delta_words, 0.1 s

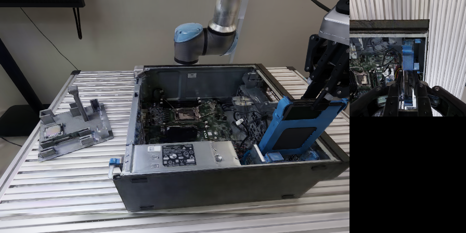R 246 181 242, 0 100 0, 8 0 -100, 22. Camera 469, 1 69 73, 100 -2 0

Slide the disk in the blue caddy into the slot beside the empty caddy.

R down 47 close 22
